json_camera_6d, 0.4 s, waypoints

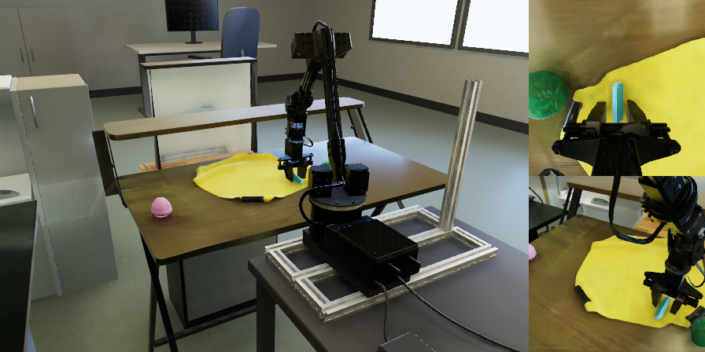R 80 0 1078, -1 92 39, -91 16 -39, 28. Camera 430, 0 -92 -39
{"arm": {"position": [0.080, 0.000, 1.078], "rotation": [0.415, 0.356, -0.837, -0.910, 0.156, -0.385], "gripper": 0.028}}

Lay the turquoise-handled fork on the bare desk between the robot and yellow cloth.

{"arm": {"position": [0.081, 0.000, 1.079], "rotation": [0.414, 0.359, -0.836, -0.910, 0.156, -0.384], "gripper": 0.000}}
